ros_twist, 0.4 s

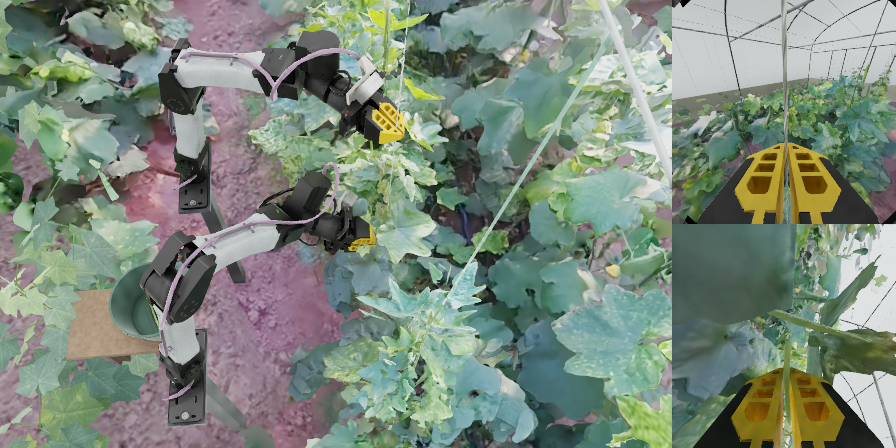R 423 -40 904, 88 -19 -43, 46 17 87, 4. L 462 9 1225, 71 -70 -2, -70 -71 1, 3. Camera 324 -575 2046, 2 45 -89, 100 -8 -2

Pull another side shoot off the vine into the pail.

right_twist: {linear: {x: -0.030, y: -0.001, z: 0.024}, angular: {x: 0.02, y: 0.00, z: 0.00}}
right_gripper: {position: 0.000}
left_twist: {linear: {x: 0.000, y: 0.000, z: 0.000}, angular: {x: 0.00, y: 0.00, z: 0.00}}
left_gripper: {position: 0.000}
